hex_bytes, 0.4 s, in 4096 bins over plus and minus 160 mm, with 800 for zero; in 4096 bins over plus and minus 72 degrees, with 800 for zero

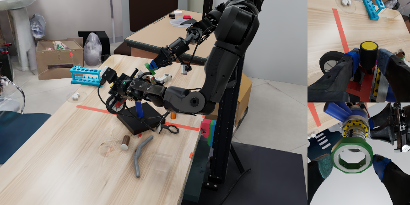R -7 552 1076, -80 52 -29, -4 -54 -84, 52. L -139 601 1015, -47 42 78, 54 -56 63, 22. Camera 776, 0 55 84, 100 0 0

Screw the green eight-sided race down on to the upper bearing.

7F18198347FE8027E2E2F800800800800800800FFF
